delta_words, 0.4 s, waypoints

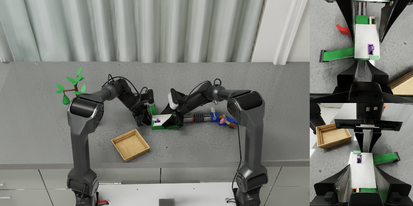R 50 1026 958, -75 66 -6, -9 -1 100, 57. L -26 1040 963, 49 87 3, 8 0 -100, 17. Camera 1065, 0 70 71, 100 0 0

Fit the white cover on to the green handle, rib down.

R down 3 away 3 tipleft 2 close 40 L right 0 close 1
